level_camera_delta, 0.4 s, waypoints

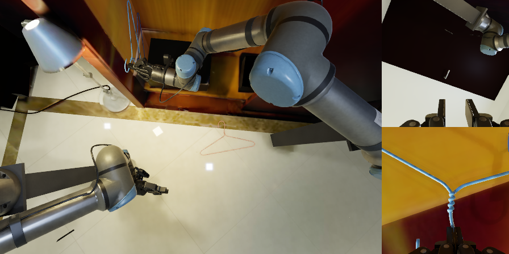R -262 787 399, -95 7 30, -3 95 -32, 4. L -116 953 -176, 95 -31 -4, -26 -85 46, 26. Camera 1303, 1 99 15, 100 -1 0

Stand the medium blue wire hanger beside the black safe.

R495621575500500500496 L500500500500500500499
